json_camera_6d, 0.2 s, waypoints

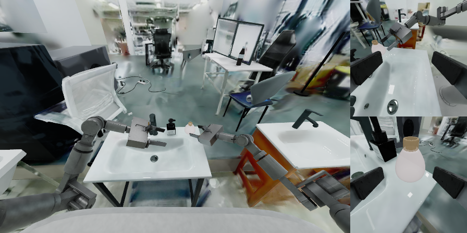R 148 104 867, -65 -8 75, 68 -50 54, 94. L -66 111 642, 89 27 36, 14 60 -79, 94. Base. Camera 671, 0 -79 -61
{"right": {"position": [0.148, 0.104, 0.867], "rotation": [-0.335, -0.860, -0.385, 0.677, -0.504, 0.536], "gripper": 0.094}, "left": {"position": [-0.066, 0.111, 0.642], "rotation": [0.427, -0.753, -0.500, 0.140, 0.601, -0.787], "gripper": 0.094}, "base": [0.000, 0.000, 0.000]}

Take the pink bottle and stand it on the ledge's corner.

{"right": {"position": [0.167, 0.098, 0.840], "rotation": [-0.336, -0.859, -0.386, 0.677, -0.505, 0.535], "gripper": 0.094}, "left": {"position": [-0.066, 0.111, 0.642], "rotation": [0.427, -0.754, -0.499, 0.139, 0.600, -0.788], "gripper": 0.094}, "base": [0.000, 0.000, 0.000]}
